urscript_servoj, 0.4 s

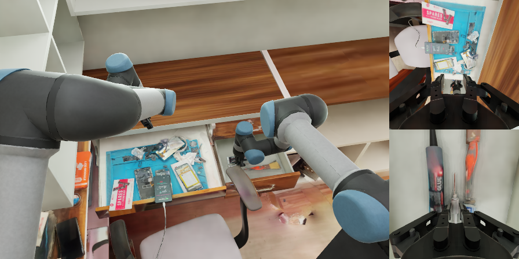R joints -187 17 53 -160 -90 96, 656 -347 37, 0 0 -100, -97 22 0, 17. L joints -212 -36 79 -137 -101 -115, 685 75 532, -3 -21 -98, 99 -14 0, 42. Camera -119 229 1431, 59 -25 -77, -39 -92 0
servoj([-3.2627, 0.2913, 0.9248, -2.7884, -1.5724, 1.6753]) # right
rq_move(204) # right
servoj([-3.7036, -0.6359, 1.3748, -2.3957, -1.7652, -2.0028]) # left
rq_move(129) # left

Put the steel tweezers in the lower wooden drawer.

servoj([-3.2603, 0.2762, 0.9420, -2.7905, -1.5724, 1.6777]) # right
rq_move(164) # right
